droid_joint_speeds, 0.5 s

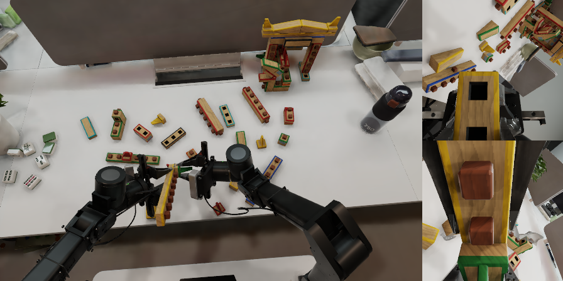R joints 33 102 54 33 -46 -57, 328 53 169, 18 97 -18, 71 0 71, 31. L joints -26 68 47 -10 23 -110, 301 80 196, 51 -71 -49, 70 1 71, 31. Camera 39 -28 903, 46 -1 -89, -7 -100 -2

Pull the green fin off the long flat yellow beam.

[0.03, 0.00, 0.00, 0.02, -0.03, 0.00, 0.78, 0.08, -0.04, -0.01, -0.05, 0.10, 0.05, 0.77]
